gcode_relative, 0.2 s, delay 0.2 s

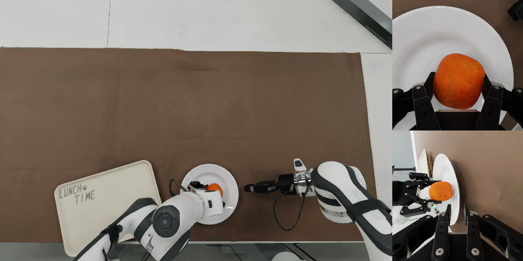R 358 -212 59, -13 86 -50, 7 -49 -87, 27. L 340 -80 47, 6 -40 -91, -60 -75 29, 63. Camera 448 0 872, 16 -2 -99, 0 -100 2

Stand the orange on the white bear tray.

T1 G91 G1 X0.0 Y0.0 Z0.0 A0.0 B0.0 C0.0 S26.4
T2 G91 G1 X-3.8 Y27.2 Z25.8 A0.1 B0.2 C-2.9 S22.1
